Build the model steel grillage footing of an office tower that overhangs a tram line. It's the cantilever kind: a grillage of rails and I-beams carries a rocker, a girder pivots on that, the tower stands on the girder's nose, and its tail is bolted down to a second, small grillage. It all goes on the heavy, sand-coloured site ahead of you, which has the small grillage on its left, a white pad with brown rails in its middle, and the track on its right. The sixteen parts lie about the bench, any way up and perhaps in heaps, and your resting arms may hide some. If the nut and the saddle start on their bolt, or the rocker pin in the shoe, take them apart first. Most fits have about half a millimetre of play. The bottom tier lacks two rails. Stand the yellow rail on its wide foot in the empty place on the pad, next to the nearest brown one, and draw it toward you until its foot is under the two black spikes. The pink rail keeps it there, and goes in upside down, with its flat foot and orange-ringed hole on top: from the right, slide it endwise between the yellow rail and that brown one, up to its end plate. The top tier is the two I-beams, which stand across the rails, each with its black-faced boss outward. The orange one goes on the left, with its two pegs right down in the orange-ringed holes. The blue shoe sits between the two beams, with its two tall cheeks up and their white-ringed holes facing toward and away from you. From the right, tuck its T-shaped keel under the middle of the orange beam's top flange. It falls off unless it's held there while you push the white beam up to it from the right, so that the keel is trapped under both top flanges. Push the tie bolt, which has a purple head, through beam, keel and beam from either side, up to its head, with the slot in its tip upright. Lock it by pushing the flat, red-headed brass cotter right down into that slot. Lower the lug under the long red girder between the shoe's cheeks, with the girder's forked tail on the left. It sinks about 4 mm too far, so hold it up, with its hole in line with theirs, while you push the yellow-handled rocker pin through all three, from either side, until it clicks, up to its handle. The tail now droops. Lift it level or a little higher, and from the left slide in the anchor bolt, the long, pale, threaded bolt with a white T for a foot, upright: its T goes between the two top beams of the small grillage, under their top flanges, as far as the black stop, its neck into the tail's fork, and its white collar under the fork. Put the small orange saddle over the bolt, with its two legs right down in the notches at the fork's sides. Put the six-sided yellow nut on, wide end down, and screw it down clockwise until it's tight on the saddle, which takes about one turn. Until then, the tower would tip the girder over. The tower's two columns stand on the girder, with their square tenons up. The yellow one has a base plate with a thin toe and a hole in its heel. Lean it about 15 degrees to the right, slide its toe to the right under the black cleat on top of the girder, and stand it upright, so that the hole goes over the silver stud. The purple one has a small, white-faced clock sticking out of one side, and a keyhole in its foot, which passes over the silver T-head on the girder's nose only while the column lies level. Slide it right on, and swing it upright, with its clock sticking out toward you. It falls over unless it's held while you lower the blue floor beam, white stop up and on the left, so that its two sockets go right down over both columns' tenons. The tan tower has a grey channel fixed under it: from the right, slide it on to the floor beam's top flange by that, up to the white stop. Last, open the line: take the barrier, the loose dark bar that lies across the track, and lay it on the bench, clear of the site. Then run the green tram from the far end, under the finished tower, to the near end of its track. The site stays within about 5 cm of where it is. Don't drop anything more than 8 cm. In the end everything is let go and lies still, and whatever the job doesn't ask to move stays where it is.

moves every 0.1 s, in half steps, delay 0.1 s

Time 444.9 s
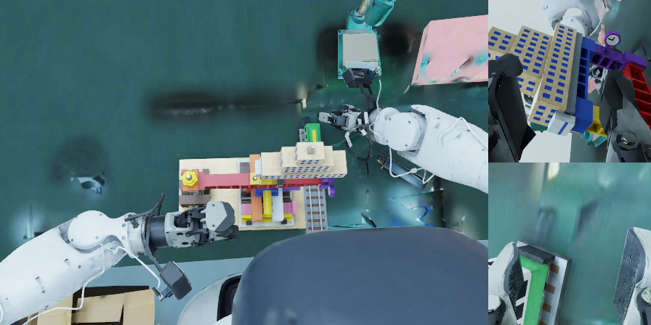C575 R550749351447573543585548523059e610647273 L495686274599491509512593464043e387645223

R493502513
R493502511498502502500
R491504511
R495500510
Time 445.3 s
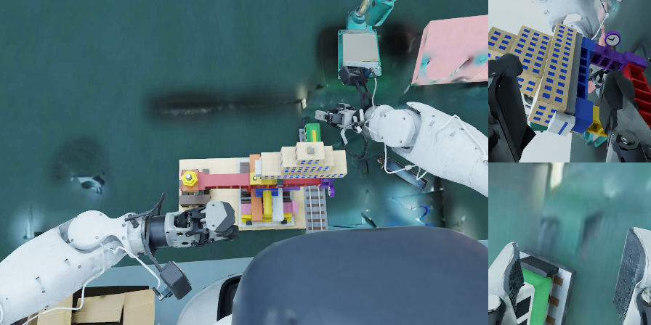C575 R548751353447573543585549521059e608649274 L495686274599491509512593464043e387645223

R497498506
R502496504
R502496504
R502496504
